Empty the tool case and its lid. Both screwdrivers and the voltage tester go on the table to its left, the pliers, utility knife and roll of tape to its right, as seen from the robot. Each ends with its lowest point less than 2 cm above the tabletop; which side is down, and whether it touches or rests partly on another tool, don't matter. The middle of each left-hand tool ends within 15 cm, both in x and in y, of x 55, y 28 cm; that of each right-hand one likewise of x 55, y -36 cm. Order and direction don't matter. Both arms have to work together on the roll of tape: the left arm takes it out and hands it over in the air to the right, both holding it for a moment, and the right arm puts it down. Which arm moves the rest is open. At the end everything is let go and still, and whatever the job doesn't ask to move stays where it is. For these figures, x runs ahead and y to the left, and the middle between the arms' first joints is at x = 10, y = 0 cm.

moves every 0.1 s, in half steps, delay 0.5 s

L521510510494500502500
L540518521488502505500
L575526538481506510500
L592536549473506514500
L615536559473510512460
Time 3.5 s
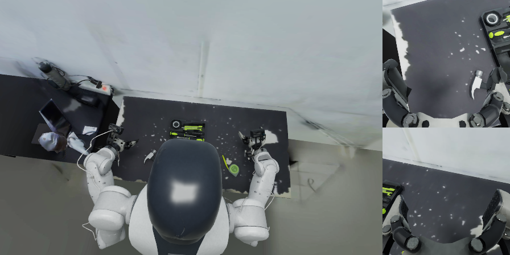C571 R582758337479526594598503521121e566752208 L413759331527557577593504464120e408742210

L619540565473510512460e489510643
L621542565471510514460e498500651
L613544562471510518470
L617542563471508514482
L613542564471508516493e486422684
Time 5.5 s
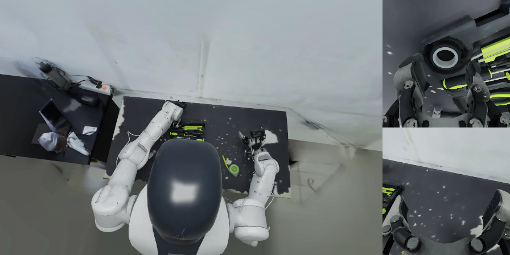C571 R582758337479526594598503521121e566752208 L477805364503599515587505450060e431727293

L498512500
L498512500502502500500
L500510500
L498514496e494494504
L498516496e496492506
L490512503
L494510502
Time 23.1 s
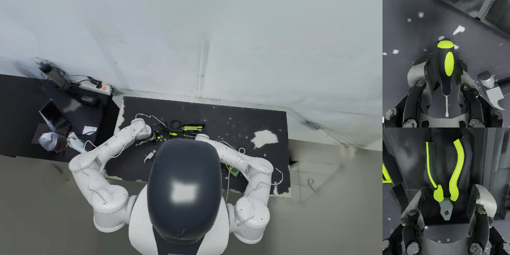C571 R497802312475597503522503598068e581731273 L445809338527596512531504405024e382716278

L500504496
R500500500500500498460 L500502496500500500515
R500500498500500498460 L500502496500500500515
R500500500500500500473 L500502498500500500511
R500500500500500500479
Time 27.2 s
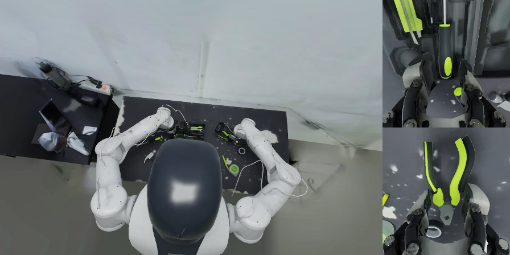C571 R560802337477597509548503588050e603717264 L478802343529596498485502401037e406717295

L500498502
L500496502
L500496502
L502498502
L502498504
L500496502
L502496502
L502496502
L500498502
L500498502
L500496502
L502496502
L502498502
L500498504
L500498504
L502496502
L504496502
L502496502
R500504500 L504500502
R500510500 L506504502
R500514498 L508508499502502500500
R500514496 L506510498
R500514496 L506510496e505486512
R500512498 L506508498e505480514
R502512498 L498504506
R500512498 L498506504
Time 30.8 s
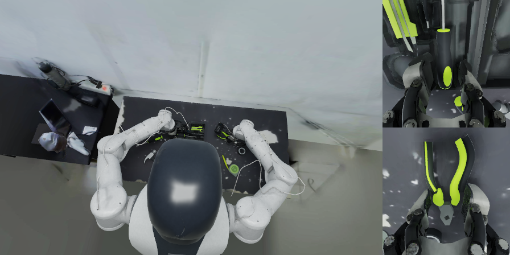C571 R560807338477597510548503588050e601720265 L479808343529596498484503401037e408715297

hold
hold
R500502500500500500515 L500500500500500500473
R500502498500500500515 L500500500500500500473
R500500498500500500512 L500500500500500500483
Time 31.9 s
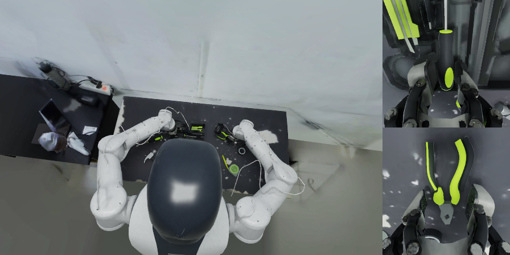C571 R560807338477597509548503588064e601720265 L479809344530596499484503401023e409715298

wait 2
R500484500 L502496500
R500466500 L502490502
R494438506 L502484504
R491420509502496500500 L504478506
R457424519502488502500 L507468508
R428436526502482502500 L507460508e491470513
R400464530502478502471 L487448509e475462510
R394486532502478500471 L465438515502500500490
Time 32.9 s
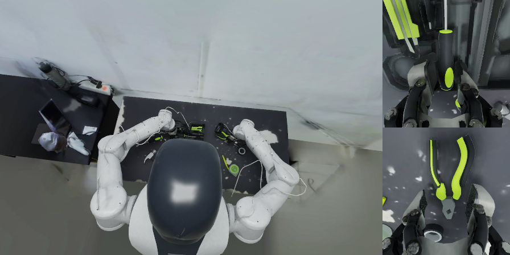C571 R560805337478597509548503588064e602718264 L479809343529596498485503401023e409715298

R394498530500478500482e430522554 L420456526502488500490
R396498530500478500500e424518552 L386474537502476500490
R394498532500478502500 L363490539500470502490
R394500532502478500500 L366494536500470500490
R396502530502480500500 L364498535500470500490
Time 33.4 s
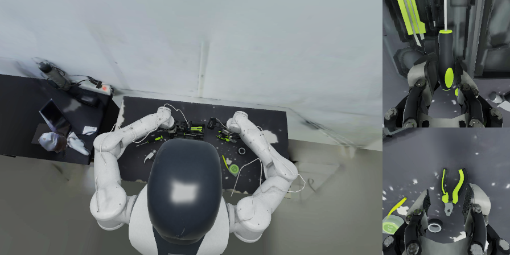C571 R544789341476597506536503593046e598716271 L477800344530595498485502401023e404709299

R398504528500478500500 L360498535500470500490
R420522524500480500500 L374514532500470500490
R439540519500484500500 L386530531500470500490
R475544508500492498500 L433544515500480500490
R492538503 L472548506500486502490
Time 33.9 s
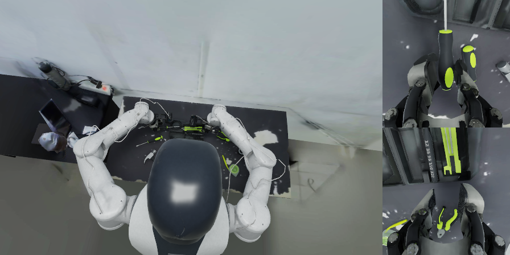C571 R518789348475597501517503599036e578719284 L447795352529596505507503400023e389704293

R502524500e488494505 L500530500
R502510498e496492504 L504510500
R504498504
L504498502
hold
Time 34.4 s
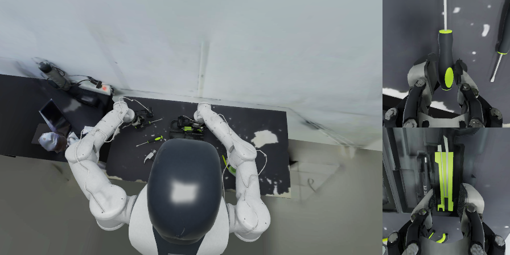C571 R502796353475597499503502600036e559718291 L421802359526596512530504405023e383704288

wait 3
R500504500 L502504502
R500510498 L502508500
R498512496500502500500 L500512500
R498514494 L500514498
R500514494 L500512498498500498490
R500512496e496490504 L500510498
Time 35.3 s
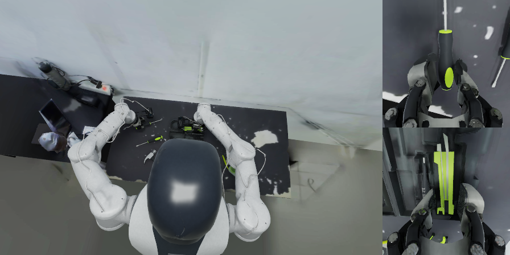C571 R502798352475597498503502600036e558718291 L421805359526596512531503405023e384705288

R500512498e492488507 L498510498
R504510502 L500512498
R500512500 L500514498e507494510
R498512500 L500514498e507494510
R498514498 L496510502
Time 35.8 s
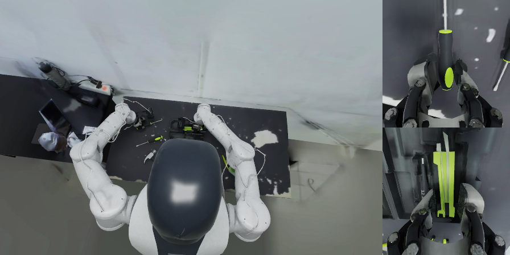C571 R502801352475597499504502600036e557718291 L422807360527596512531503405023e386706289

R500512496 L500506504
R500506496
Re496492504
R500502498498500500473 L498500500500500500515
R502500502500500498473 L498500500500500500515
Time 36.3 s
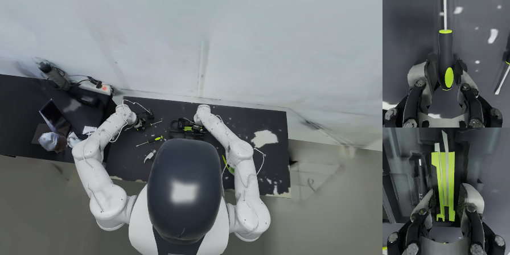C571 R502803352475597499504502600036e556717291 L422810359527596511531502405023e387706290

R498500500500500500485 L498500500500500500511
R498500500500500500487
R498500500500500500487
R498500498500500500487
hold
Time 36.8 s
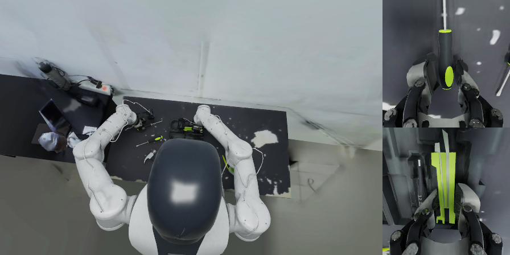C571 R502804352475597498504503600024e555717292 L422811359527596511531502405026e388707290

hold
hold
hold
hold
R498496502 L500482500
R498490502 L500462500
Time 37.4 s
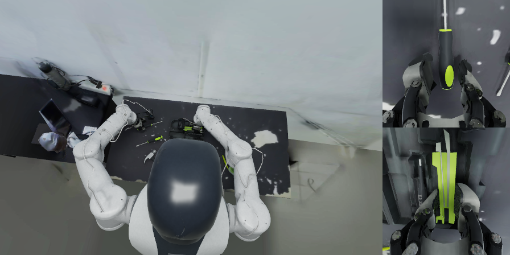C571 R503804352476597498504503600023e555716292 L422811360527596511531502405036e387706290

R498484504 L514436501
R498478506 L530420502
R498472506 L570436497504508500500
R500468504 L598458490504512500500
R508452503 L617480483500516498492
R514436503e545464509 L617492485500518498492
R559448506502508502490e572468498 L619496483500518498495
R605468504502512498490 L617498481500518500500
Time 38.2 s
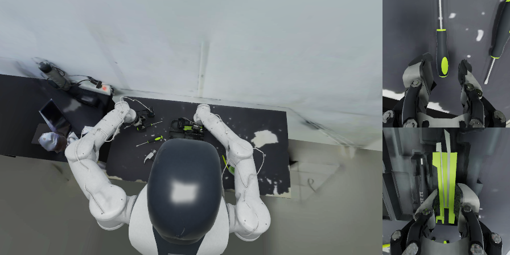C571 R502801352476597498504503600023e557715292 L425799358526596511531502405036e384702289

R630488500500518498490 L617498481502518500500e556530522
R622492501502520502490 L615498481500518500500e560532519
R626498498500522500490 L619498477498516498500
R628498496500522500490 L617498479500516498500
R626498498500522500490 L615498481500518498500
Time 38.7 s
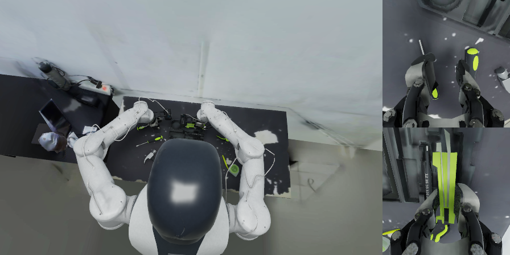C571 R506790352474597499506503600023e566710293 L450795354528596508519502402030e390702294

R626500498500522500490 L611498483500518500500
R624502496500522502490 L611500483502516500500
R628506498500522500490 L611502483502516500500e596518503
R604536498500522498490 L591520485500514500500e590522495
R576562498502522500490e501530486 L573540484498508498500
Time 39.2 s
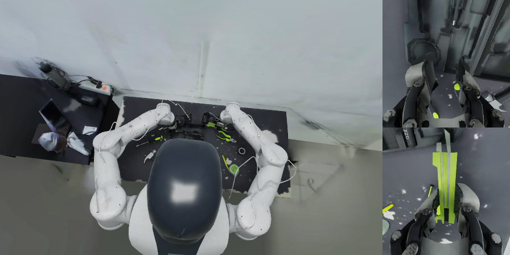C571 R542789352476597503526503597023e590707283 L482795348529596503502502400030e409709300

R538564495500514500490 L535546491
R514554497498508500490 L512542495
R496526502 L500524498
R502508498 L500508496
R504500500
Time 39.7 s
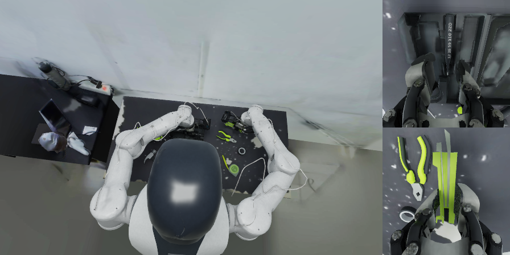C571 R571793352477597509544502590023e599707276 L508798345530596500487504401030e430712303

hold
hold
hold
hold
R500506500 L502504498
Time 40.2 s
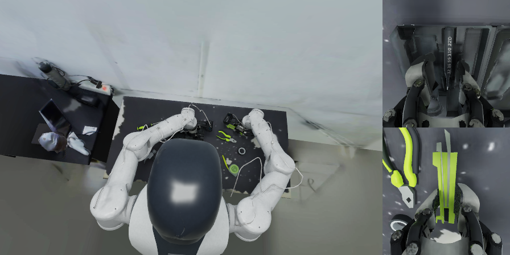C571 R574802352477597509548503587023e597712276 L511804344529596499487503401030e436714301

R500510500 L502506496500502500500
R500512500 L500508496
R500512500 L500508496500504502500
R500514498 L500508496
R500512498 L500506498
R500510498 L498508500
R500510498 L500510500
R500512498 L500512498
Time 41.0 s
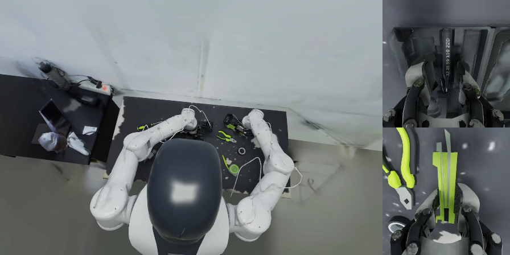C571 R574803352477597510548503587023e596712276 L511805343529596499486503401030e437715301

R502512498e497494508 L500512498
R502512498e497492508 L498514500e506492504
R504508500 L498514500e508492503
R500506502 L495506508
L498500506
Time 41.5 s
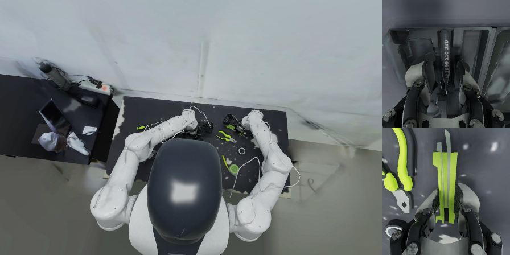C571 R574806352477597510548503587023e595713277 L511807343529596498485503401030e438715300

L500498504
R502502498500500500515 L500498504500500500471
R502502498500500500515 L500498504500500500471
R502502498500500498511 L500498504502500500484
L502498504502500500490
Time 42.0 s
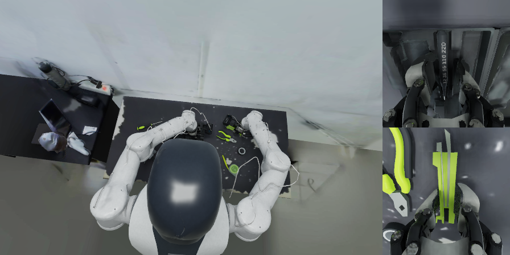C571 R574808352477597510548503588023e594713278 L511810342529596498485502401030e439715300

L500498502500500500490
L500498502500500500490
L500498502
L500498502
L500498502
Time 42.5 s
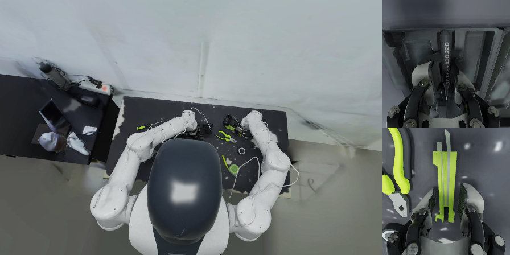C571 R574808352477597510548503587036e594713278 L511810342529596498485503401012e440715300

L500498504
L500498504
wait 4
R500492500 L500492502
R500486500 L500488504
R498476504 L500482506
R496468506 L500480506
R496460506 L500474502
R498458506 L500470502
R500454504 L486452505
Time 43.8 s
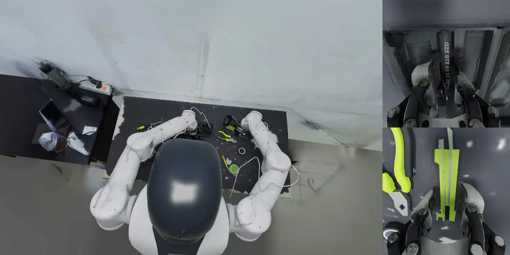C571 R574808351478597509548503588036e594712277 L511810343528596498484503401012e440714301

R502452504 L472436504
R506452502 L427450512502490498490
R508454499 L387472515502482498490
R512456497502500502540 L357492517500478502490
R514456497502500502540 L360500511498476500490
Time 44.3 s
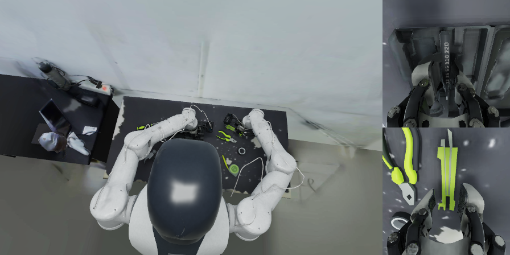C571 R574801351478597509548503588036e598709276 L511805343528596498484502401012e438712302

R520458494502500502540 L360502509498474500490
R519460492502500502540 L360502509500474500490
R521466490500500502540 L362504511500476498490e410504447
R519470492500498502524 L360508511500476500490e421508444
R520476494502500500509 L388546505498474500490
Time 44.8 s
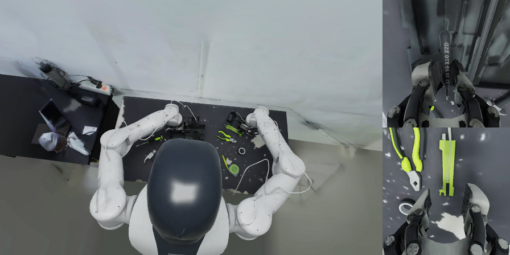C571 R577790350478597509548503587059e603704272 L486795347529596502497503400012e411708301

R516478495e511480491 L420578502498474498490
R510482495e508480495 L458580495498482500490
R510486497 L479566494498490502490
R504492500 L500534494
R498496502 L498514494
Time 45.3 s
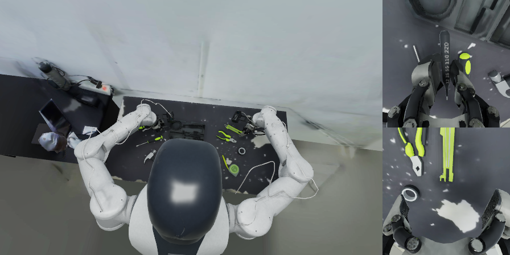C571 R583782347478597509548503588119e608700268 L452796351528596509520504402012e389708291

R496498502 L498504498
R496498502
R496498502 L500502496
R496498502 L500502496
R498498502 L500502496
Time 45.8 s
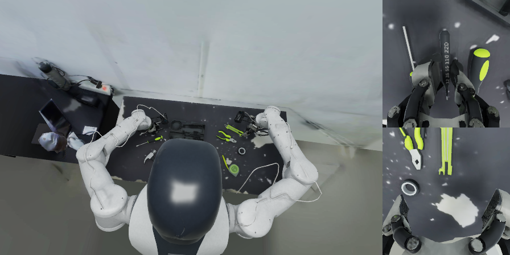C571 R586779346478597510548502587119e610697266 L444810352527596512530503405012e389712288

R498498500 L500502496
R500498500 L500502496
hold
hold
hold
hold
